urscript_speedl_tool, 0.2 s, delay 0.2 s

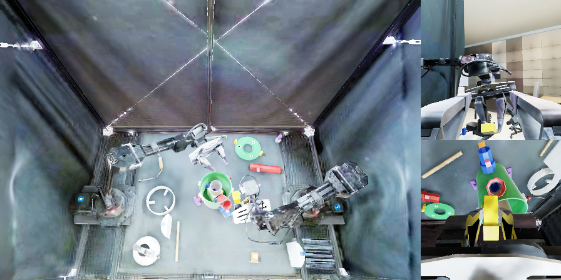R 123 946 196, -34 84 43, -92 -20 -34, 23. L 45 852 326, 50 -42 -76, -84 0 -54, 46. Camera 1228, 1 89 45, 100 -1 0

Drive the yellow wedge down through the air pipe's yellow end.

speedl(in_tool([-0.074, 0.028, -0.008, -0.02, -0.21, -0.14]), a=5) # right
rq_move(255) # right
speedl(in_tool([0.000, 0.000, 0.000, 0.00, 0.00, 0.00]), a=5) # left
rq_move(67) # left
